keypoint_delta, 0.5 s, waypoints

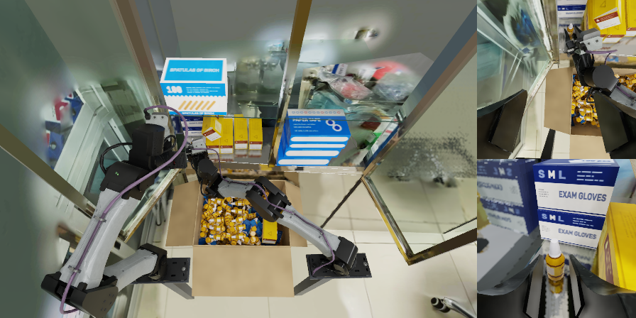R -190 893 671, -33 -17 93, 94 -1 34, 33. L -217 650 448, -2 56 83, 100 2 1, 87. Camera 958, 0 83 55, 100 0 0

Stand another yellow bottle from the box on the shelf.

R513456457500496498491498497 L500500500
